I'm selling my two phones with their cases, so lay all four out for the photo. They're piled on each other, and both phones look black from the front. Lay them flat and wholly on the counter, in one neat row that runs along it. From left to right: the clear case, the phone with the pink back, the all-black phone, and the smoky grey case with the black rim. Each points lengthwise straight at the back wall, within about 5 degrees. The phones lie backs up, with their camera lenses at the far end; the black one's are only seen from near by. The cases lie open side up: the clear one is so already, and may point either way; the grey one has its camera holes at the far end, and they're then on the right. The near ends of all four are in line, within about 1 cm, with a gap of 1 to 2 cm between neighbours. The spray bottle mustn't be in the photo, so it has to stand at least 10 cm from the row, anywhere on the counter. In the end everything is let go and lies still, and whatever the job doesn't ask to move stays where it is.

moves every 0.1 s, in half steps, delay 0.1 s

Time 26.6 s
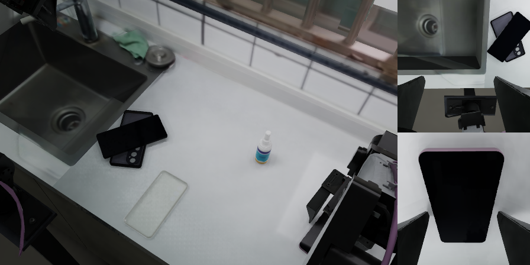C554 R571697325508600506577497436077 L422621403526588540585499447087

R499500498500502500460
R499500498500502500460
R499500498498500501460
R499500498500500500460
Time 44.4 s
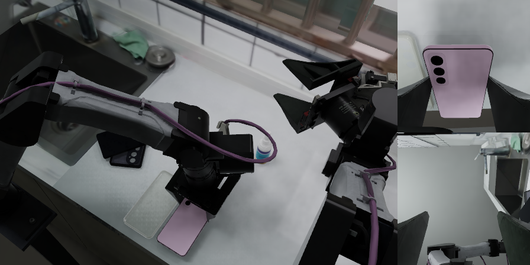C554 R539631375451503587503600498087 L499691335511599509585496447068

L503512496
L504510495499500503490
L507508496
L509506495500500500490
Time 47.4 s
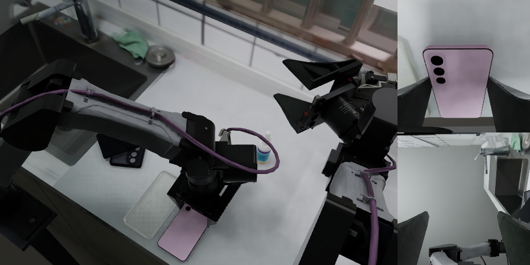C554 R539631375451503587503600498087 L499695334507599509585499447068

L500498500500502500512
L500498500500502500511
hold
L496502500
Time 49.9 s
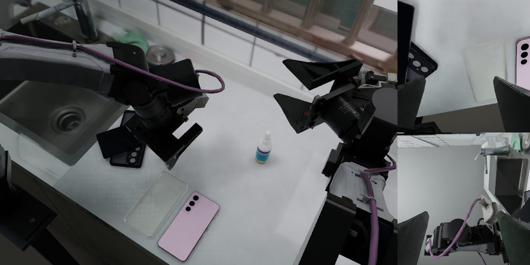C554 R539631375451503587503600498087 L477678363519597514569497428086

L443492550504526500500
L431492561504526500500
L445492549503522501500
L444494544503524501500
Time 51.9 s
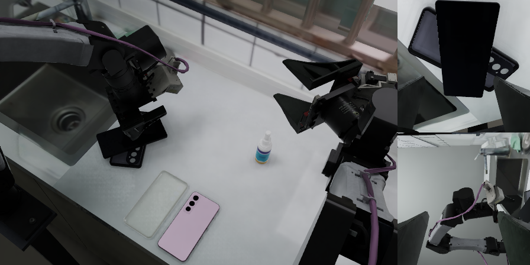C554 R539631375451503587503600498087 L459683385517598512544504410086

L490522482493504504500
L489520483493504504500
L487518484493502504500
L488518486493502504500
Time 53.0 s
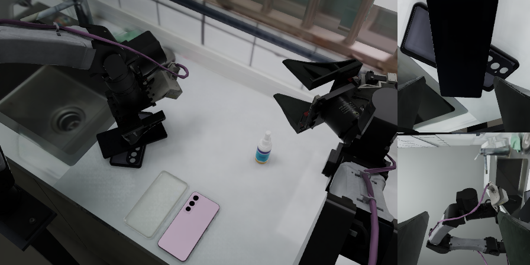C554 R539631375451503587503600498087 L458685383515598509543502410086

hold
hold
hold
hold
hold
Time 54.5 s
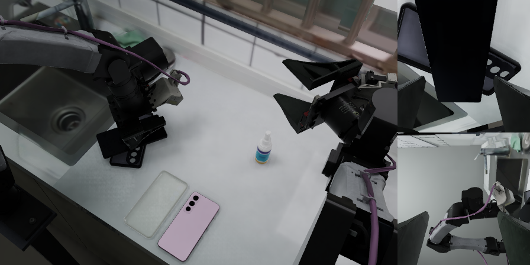C554 R539631375451503587503600498087 L458689383513599506541500409086

L499518503
L499518503498500505500
L498516501
L496516502497500506500
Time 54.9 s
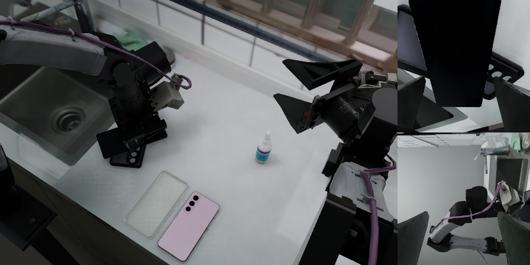C554 R539631375451503587503600498087 L458692383511599505541500409086

L499512503
L499508503
L502504504
L502504504
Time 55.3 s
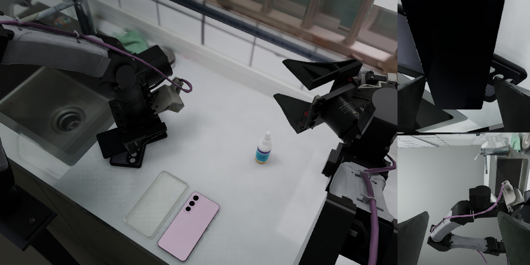C554 R539631375451503587503600498087 L457694382509600503541499409086

L502504504
L502504504
L502504504
L502504504
L502504504
L502504504
L502504504
L502502504
L502502504
L502502504
L502502504501500502460
L500502504501500502460
L499504503501500502460
L498502501501500502460
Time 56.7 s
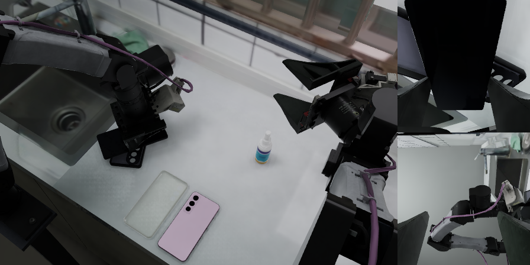C554 R539631375451503587503600498087 L458694382509600503540499408070

L498502501501500502460
L496492502502500499490
L496480502
L496470502506500494490
L496458502507500492490
L501438502511498487490
L504418500513498482490
L519406497509496475490
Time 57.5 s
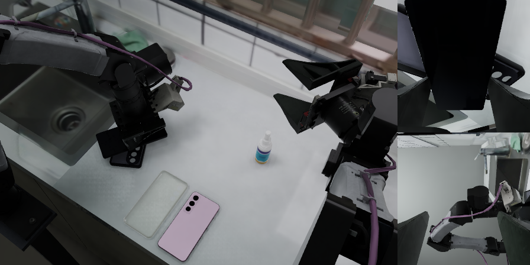C554 R539631375451503587503600498087 L458691382511599504540499408070

L531404490502494471490
L557408482491492466490
L579408477483488461490
L566422482486490467490
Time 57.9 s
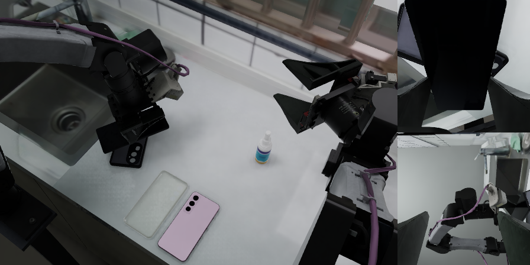C554 R539631375451503587503600498087 L461682381520598503541494409070

L568430474478488469490
L573432467471486468490
L565440473475488471490
L568438470469488469490
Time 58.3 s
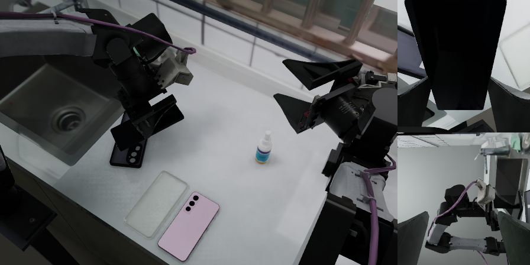C554 R539631375451503587503600498087 L470676379532594495544480413070

L573434467464488467490
L582424466459486463490
L583416464457484460490
L577410466454484457490
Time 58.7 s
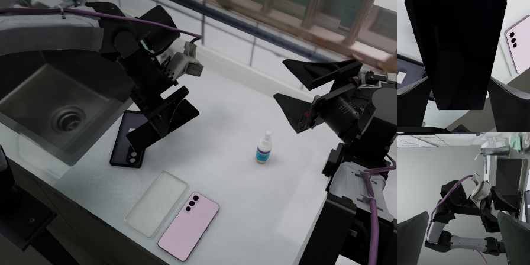C554 R539631375451503587503600498087 L480671375544588482545461420070

L572406469452484458490
R496500500 L565406473450484459490
R493502499 L561404473450486459490
R475506500500494500500 L553402475450488459490
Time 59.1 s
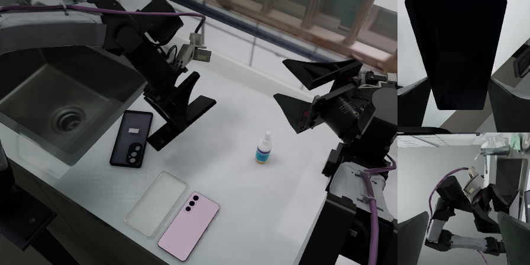C554 R539631375451503587503600498087 L490664372561573470541439433070

R457508501500490500500 L543402474447488461490
R435516502500486500500 L531408474444490465490
R423524501500482500500 L518414470441490468490
R422536500500482500500 L508412473440492469490
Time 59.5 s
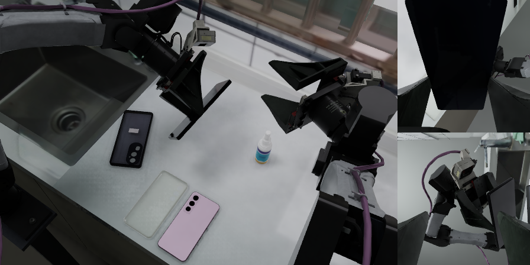C554 R531632375445503584503600499087 L500655372578552464530420448070

R428544501500484500500 L502406474441494471490
R443550500498488501500 L492398477441494471490
R454548500498490501500 L486394478441496471490
R470540500498494501500 L479400478441498476490
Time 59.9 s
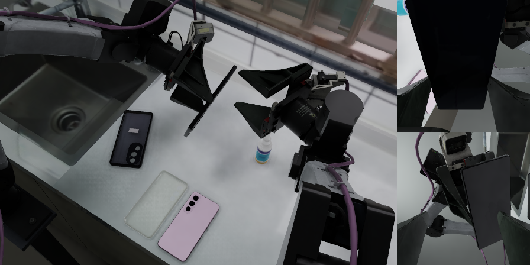C554 R519639375437503578503600500087 L505649373588527461514406468070

R478532501 L474410478442500482490
R487522501 L474434473447504491490
R492514502 L477456471453506494490
R496508502 L485480472464506501490
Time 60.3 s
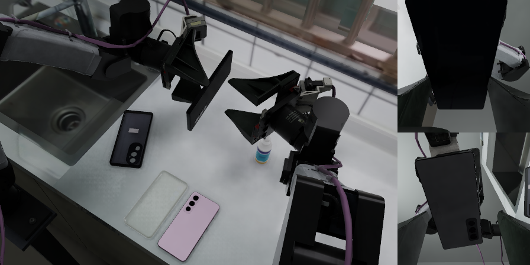C554 R516643374435503576503600499087 L504640372591504459498401486070

R499506503 L493500474470506507490
R499504503 L496510477479506507490
R499504503 L496502480486506503490
R499504503 L497498479490506503490
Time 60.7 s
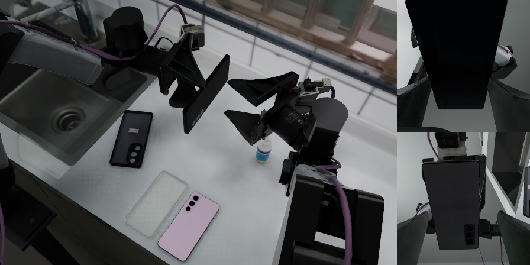C554 R515644374435503576503600499087 L503642370591499458498400498070

R499504503 L497496479494506501490
R499504503 L498498476497506499490
R499504503 L497498479497506499490
R499504503 L498494480496504502490
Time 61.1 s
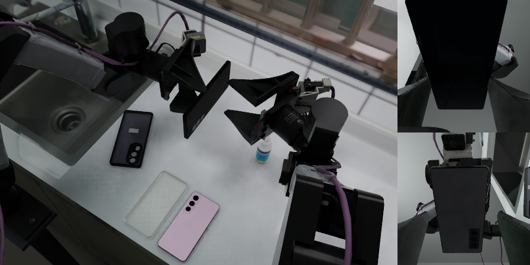C554 R515644374435503576503600499087 L504644369590499457499400499070

L498492483
L497488486
L496486489
L496486489
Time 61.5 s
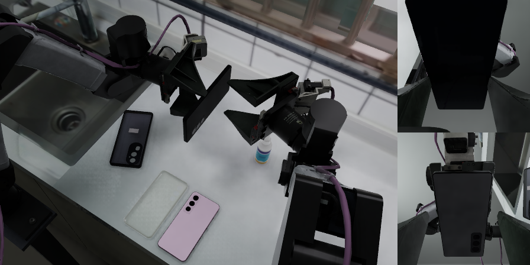C554 R515644375436503577503600499087 L504645368590500456500400500070

L496486489
L497484490
L497484490
L497484490
L497484490
L497484490
L497484490
L497484490
L498484492
L497484495
L495482496
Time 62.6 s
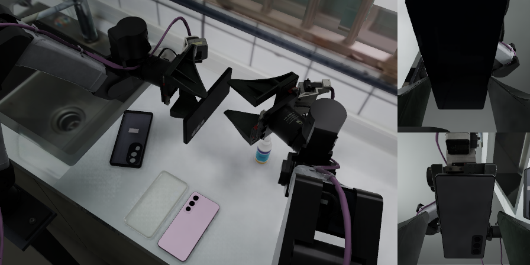C554 R515644375436503577503600499087 L504645367589500455501400502070

L496484497
L496482497
L496482497
L496482497
R506500499 L496482497510500492490
R511500499 L496482497515500490490
R525500500500504500500 L496482497538500477490
R540500503500508500500 L496482497560500467490
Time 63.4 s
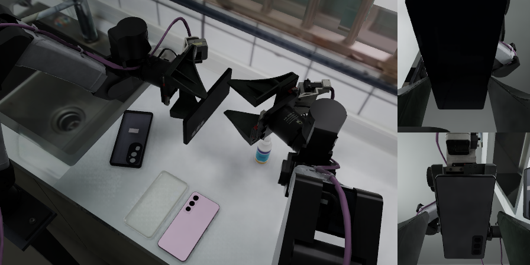C554 R515644375436503577503600499087 L504646367589500455500400500070

R542498502500508500500 L496480497596500450490
R540498503500508500500 L497478499624500434490
R529496502 L500476500645500423490
R520494503 L502478504653500418490
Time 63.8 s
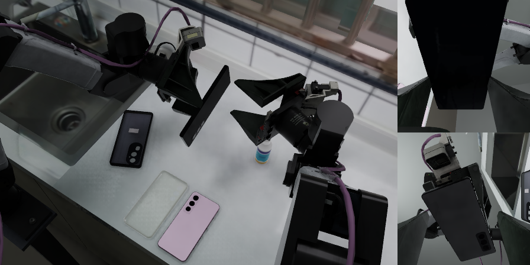C554 R519644375438503579503600498087 L503646366589501455482409462070

R519488505500498500500 L504484507655498417490
R521482509502494499500 L503490510655496417490
R524470514502488499500 L504492511655496417490
R523456517504484500500 L506488515655494417490
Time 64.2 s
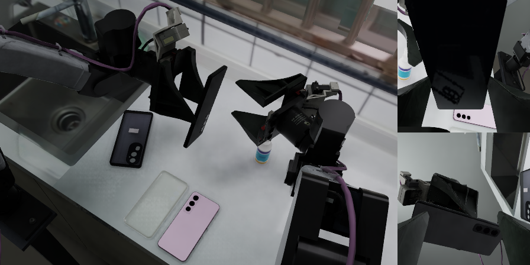C554 R520645376437504578502600497087 L503645365588501453456467417070

R523448517506482499500 L507482517657494416490
R521448513505480497500 L507476517659494415490
R519454510505482497500 L507474517659494415490
R518458508505484497500 L507474517659494415490
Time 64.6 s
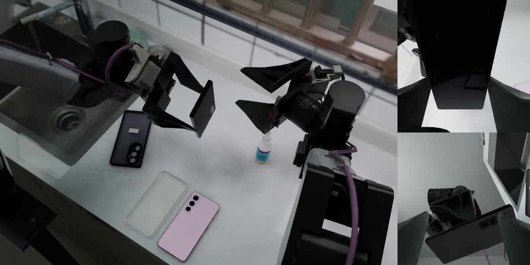C554 R521640379431504572502600497087 L503646365588502453457545422070

R516468505505488497500 L506472515645494420490
R517474502505492497500 L502472512633494427490
R513484499505494497500 L504478511606494444490
R509490500505496497500 L503488510582494457490
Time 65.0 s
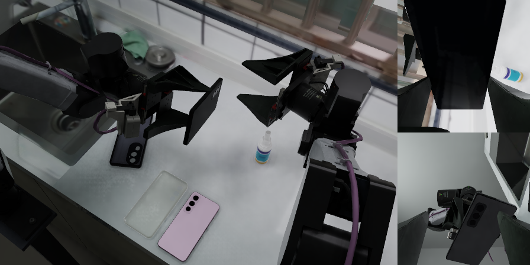C554 R521638380427503568502600497087 L503643366588500453485595471070

R498502501505494497500 L505492509554494473490
R488510500505492497500 L504498507532496484490
R488510500504492498500 L504502507518496490490
R483514498504492498500 L504506507511496494490
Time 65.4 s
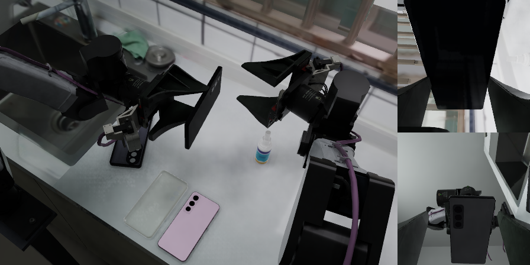C554 R521639380426503567502600498087 L503641366589500454498600496070

R479512495504492498500 L504506507505496497490
R481514495502492499500 L504508507504496500490
R485516494500492500500 L504506507504496498490
R486518496500494500500 L504504507505496497490
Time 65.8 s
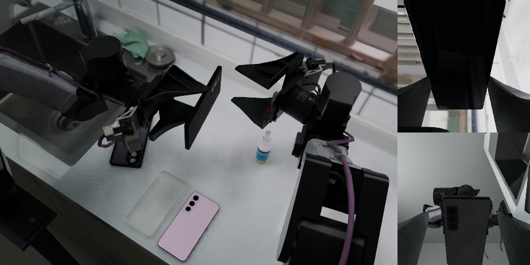C554 R518641381425502566503600500087 L503641366589500454499600498070

R490514494 L504504507504496498490
R488512495498494501500 L504504507
R488512495 L504506507
R491510496 L504504507505496497490
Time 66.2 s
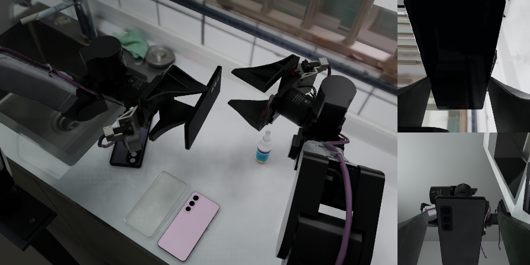C554 R517643380424502564503600500087 L503641366589500454499600498070

R493508495 L504506507504496498490
R498504496 L504504507504496498490
R498502496 L504504507
L504504507
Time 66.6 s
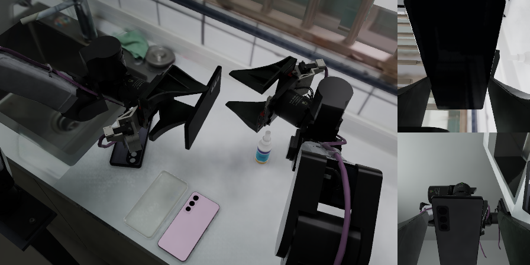C554 R516644380423502564503600500087 L503641366589499454499600498070

L504504507
L504504507
L504504507
L503504505
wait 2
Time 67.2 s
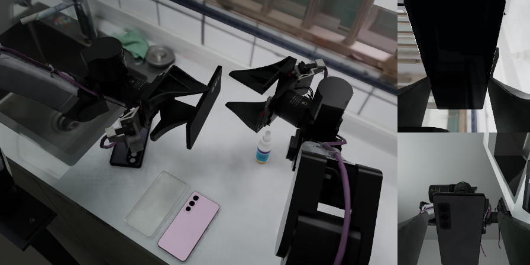C554 R516644380423502563503600500087 L504642367590500455500600498070

hold
hold
hold
R497500499 L500502500
R496500500500498500500 L500506500
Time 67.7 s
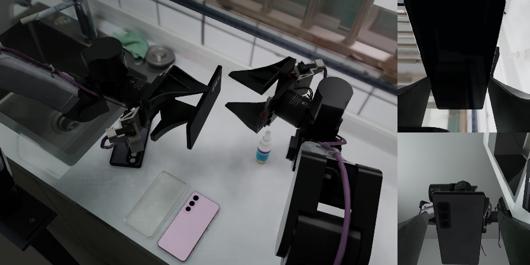C554 R515644380422502563503600500087 L504642367590500456500600499070

R490500499 L500508500
R486498499500496500500 L500510500
R483498498 L500508500
R486498499 L500506500
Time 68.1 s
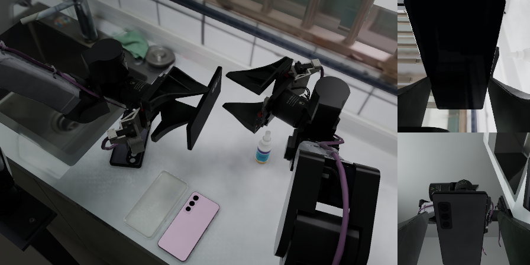C554 R514644380421502562503600500087 L504642367590499456500600499070

R491498500500498500500 L500504500
R493498499
R496498500
hold
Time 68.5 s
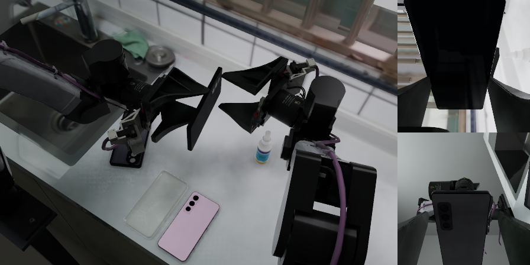C554 R512644379420502561503600500087 L504643367590499456500600499070

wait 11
R497496499502498499500
R495496498
R488496500502496499500
R486496499
R483496498502496499500
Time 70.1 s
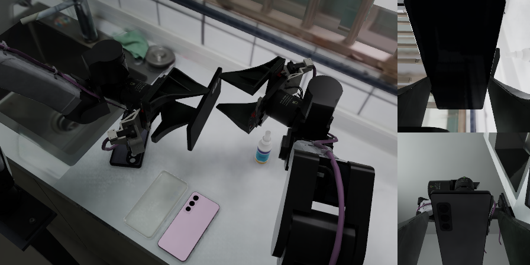C554 R510644379420502560503600499087 L504643367590499456500600499070

R486496499
R490496499502496499500
R491496500
R496496500
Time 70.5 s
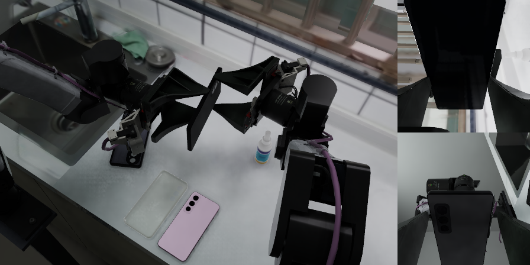C554 R508644379419502558503600499087 L504643367590499456500600499070

R498496501
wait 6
R501496502
R501496502
R501496502
R501496502
R501496502
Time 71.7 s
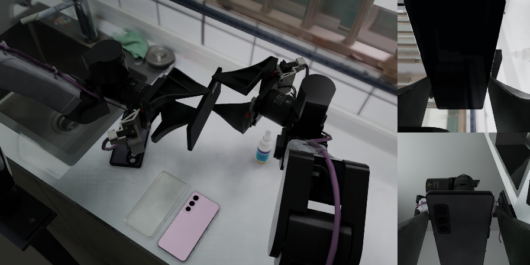C554 R507645379418503558503600500087 L504643367590499456500600499070

R501496502500500500460
R500496500500500500460
R500498500500500500460
R500498500500500500460
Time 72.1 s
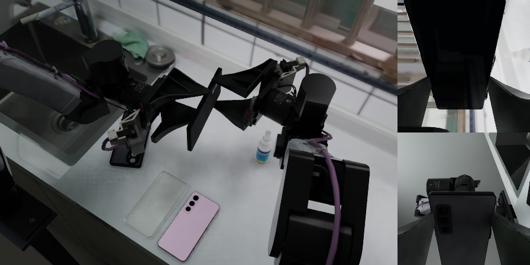C554 R508644379418503558503600500070 L504643367590500456500600499070

R500498500500500500460
L499498498502500499517
L500498500502500499517
L500498500502500499516
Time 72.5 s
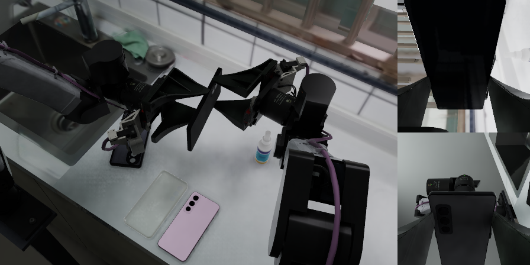C554 R508644379418503558503600500070 L504643367590500456500600499078

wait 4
R503496501 L498500501
R504496500 L497500504
R513498499500504500490 L494500515498496501500
R525498500500506500490 L493502524496494502500
R532502487498510496490 L487502535494490506500
